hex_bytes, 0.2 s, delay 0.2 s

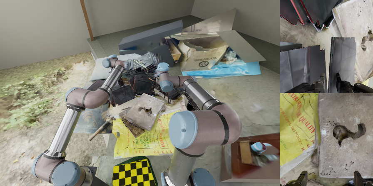R 172 752 682, 5 99 9, -87 0 50, 87. L -168 831 850, 24 84 -48, 41 -54 -74, 23. Camera 963, 1 73 69, 100 -1 0

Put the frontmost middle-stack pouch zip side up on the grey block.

800800800800800800000800800800800800800FED
